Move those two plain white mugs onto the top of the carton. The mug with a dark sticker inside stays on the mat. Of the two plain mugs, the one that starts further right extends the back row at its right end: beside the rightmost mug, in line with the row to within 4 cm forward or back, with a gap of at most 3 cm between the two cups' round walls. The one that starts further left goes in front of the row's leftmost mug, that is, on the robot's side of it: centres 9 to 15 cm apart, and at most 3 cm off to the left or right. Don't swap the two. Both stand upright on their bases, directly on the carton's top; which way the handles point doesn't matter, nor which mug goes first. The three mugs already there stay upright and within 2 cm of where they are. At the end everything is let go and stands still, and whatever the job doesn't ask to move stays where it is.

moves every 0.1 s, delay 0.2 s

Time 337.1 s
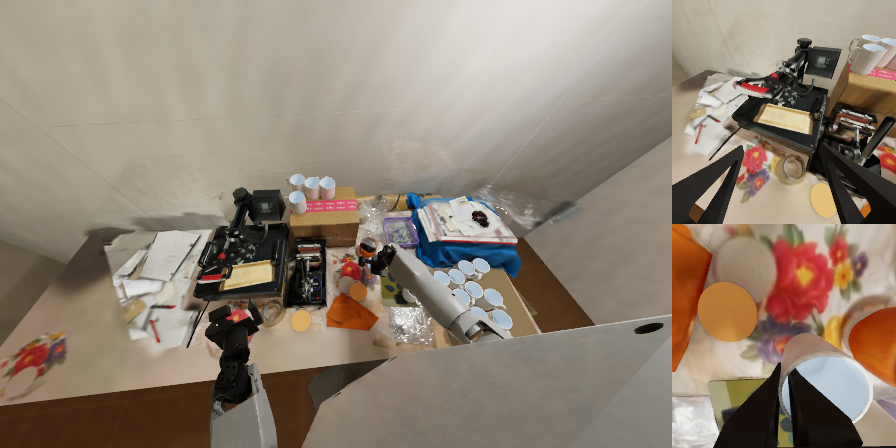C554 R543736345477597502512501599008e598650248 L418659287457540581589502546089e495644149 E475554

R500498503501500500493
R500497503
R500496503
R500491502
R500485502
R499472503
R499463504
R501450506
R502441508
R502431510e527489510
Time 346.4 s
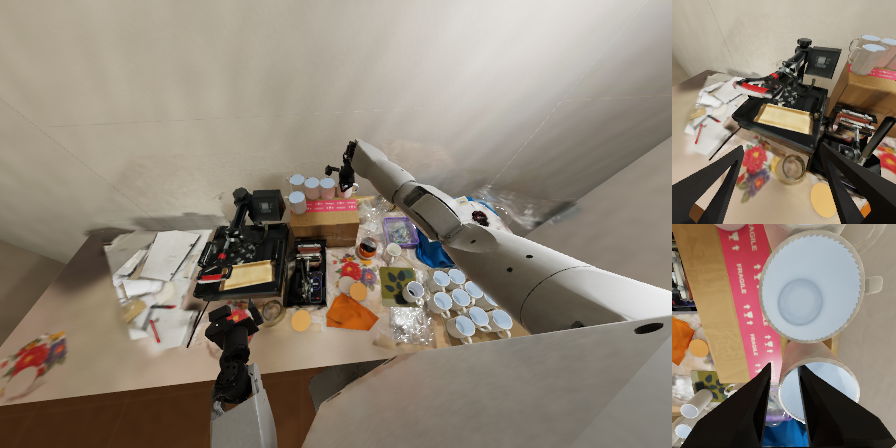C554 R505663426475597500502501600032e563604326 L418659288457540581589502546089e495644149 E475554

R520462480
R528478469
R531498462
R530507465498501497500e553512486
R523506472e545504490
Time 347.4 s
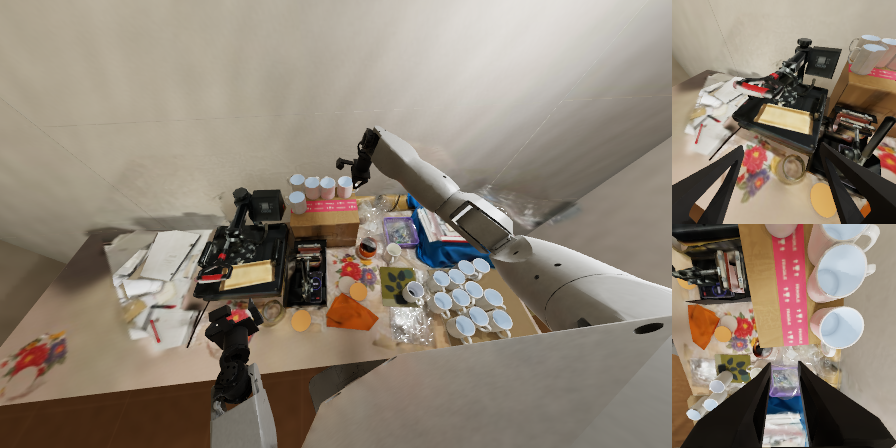C554 R519644407476597502503499600032e594611320 L418659288457540581589502546089e495644149 E475554

R505501499
R504497502
R502496502
R501498501
hold
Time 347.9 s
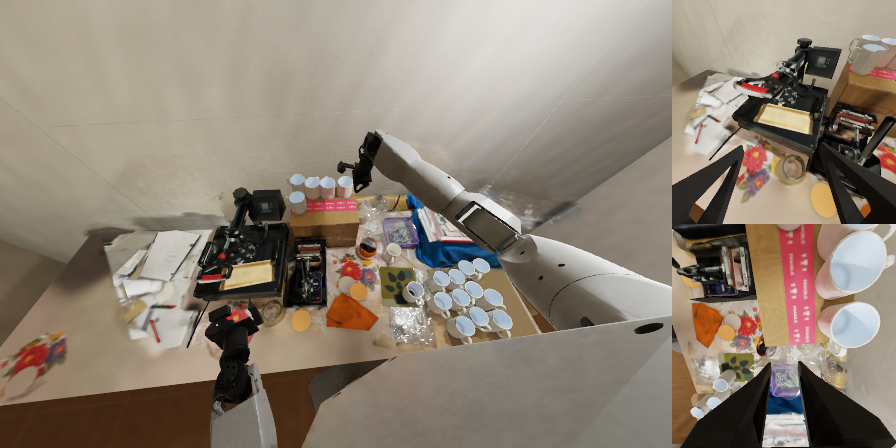C554 R520646405476597499503501600032e597610320 L418659288457540581589502546089e495644149 E475554

hold
hold
hold
hold
hold
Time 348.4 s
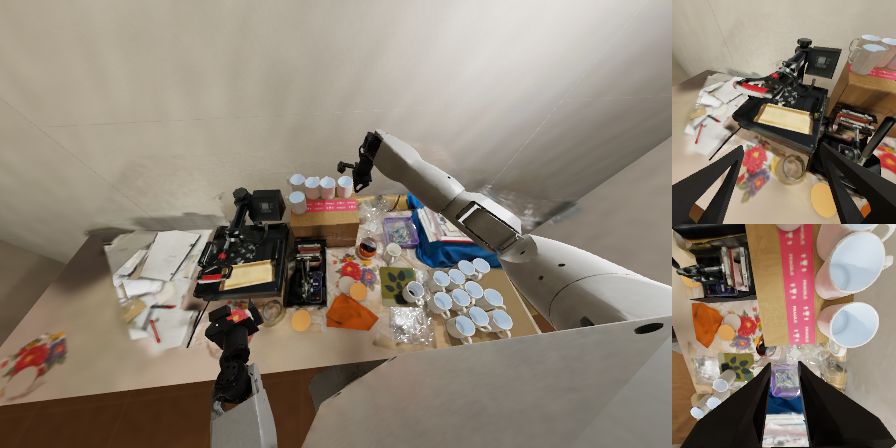C554 R520646405476597499503501600032e597610320 L418659288457540581589502546089e495644149 E475554

hold
hold
hold
hold
hold
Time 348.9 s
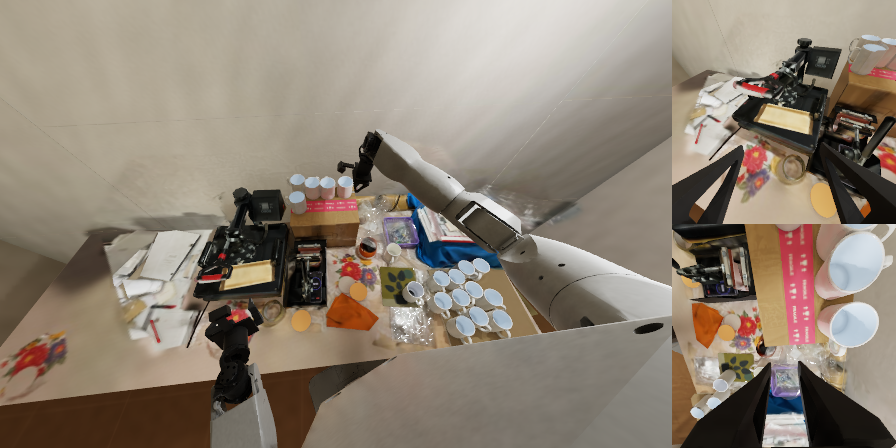C554 R520646405476597499503501600032e597610320 L418659288457540581589502546089e495644149 E475554

hold
hold
hold
hold
hold
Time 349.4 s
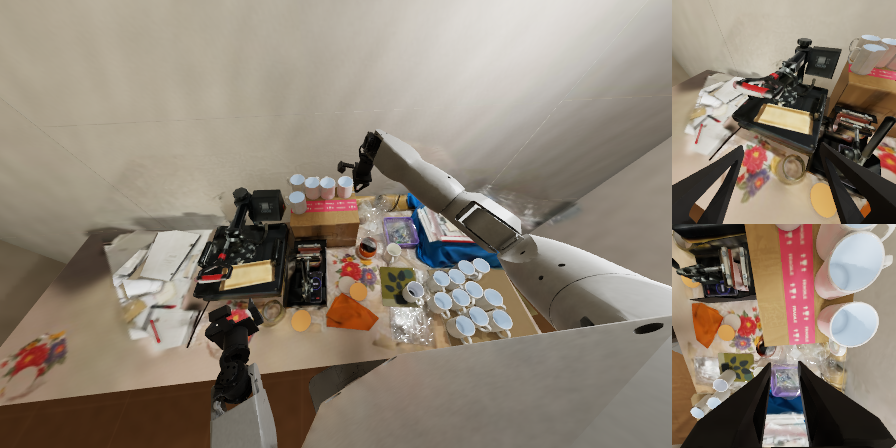C554 R520646405476597499503501600032e597610320 L418659288457540581589502546089e495644149 E475554

done
